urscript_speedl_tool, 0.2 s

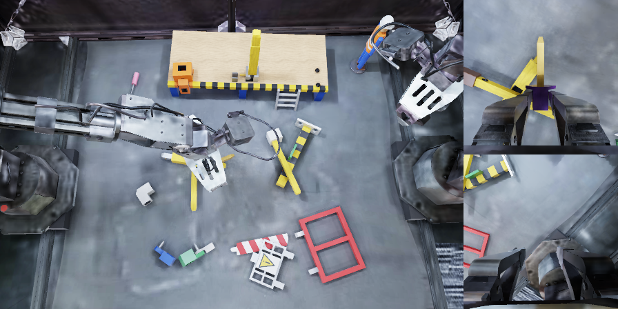R 339 575 273, 0 100 0, 76 0 65, 39. L -52 715 207, 14 99 6, 44 0 -90, 17. Camera 787, 0 95 31, 100 0 0

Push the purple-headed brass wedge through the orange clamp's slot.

speedl(in_tool([0.000, 0.000, 0.000, 0.00, 0.00, 0.00]), a=5) # right
rq_move(94) # right
speedl(in_tool([0.002, -0.076, -0.012, 0.15, 0.02, -0.71]), a=5) # left
rq_move(255) # left
